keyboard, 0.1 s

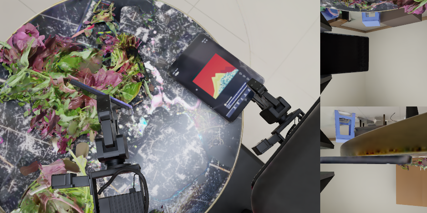R 265 892 271, -67 0 74, 0 -100 0, 37. L -113 650 160, -18 0 98, 0 -100 0, 67. Camera 898, 0 97 23, 100 0 0

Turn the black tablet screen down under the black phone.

R> x1 L> x41
